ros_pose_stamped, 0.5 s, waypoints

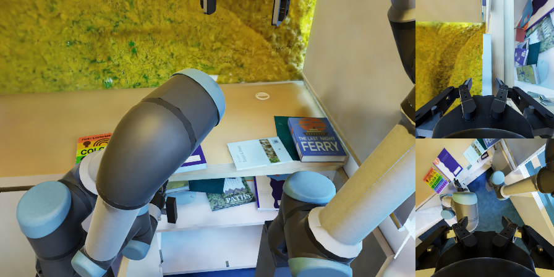R -99 -98 1063, 0 0 -100, -57 -82 0, 85. L 282 59 429, 97 -26 0, 0 0 -100, 60. Camera -504 -18 1183, 79 -7 -61, -9 -100 0
right_pose: {position: {x: -0.0987, y: -0.0975, z: 1.0632}, orientation: {x: 0.955, y: -0.297, z: -0.001, w: 0.001}}
right_gripper: {position: 0.0849}
left_pose: {position: {x: 0.2821, y: 0.0592, z: 0.4286}, orientation: {x: -0.432, y: 0.561, z: -0.561, w: 0.429}}
left_gripper: {position: 0.0597}

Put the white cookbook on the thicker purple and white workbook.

right_pose: {position: {x: -0.0988, y: -0.0976, z: 1.0633}, orientation: {x: 0.955, y: -0.297, z: -0.001, w: 0.001}}
left_pose: {position: {x: 0.2793, y: -0.1282, z: 0.4137}, orientation: {x: -0.251, y: 0.665, z: -0.658, w: 0.250}}
left_gripper: {position: 0.0425}
